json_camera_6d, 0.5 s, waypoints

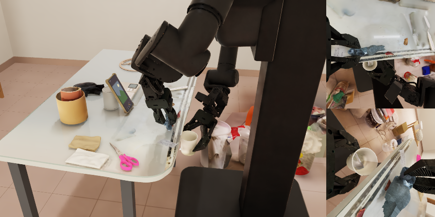R 96 160 1288, -55 83 -13, -69 -36 63, 63. L 20 57 1203, 25 66 70, 94 0 -33, 17. Camera 678, 0 -87 -49
{"right": {"position": [0.096, 0.160, 1.288], "rotation": [-0.474, -0.433, -0.766, -0.688, -0.360, 0.630], "gripper": 0.063}, "left": {"position": [0.020, 0.057, 1.203], "rotation": [0.220, -0.748, 0.626, 0.943, -0.001, -0.333], "gripper": 0.017}}

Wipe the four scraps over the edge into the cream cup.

{"right": {"position": [0.097, 0.160, 1.289], "rotation": [-0.471, -0.438, -0.766, -0.686, -0.364, 0.630], "gripper": 0.054}, "left": {"position": [0.023, 0.057, 1.204], "rotation": [0.220, -0.748, 0.626, 0.941, -0.007, -0.339], "gripper": 0.000}}
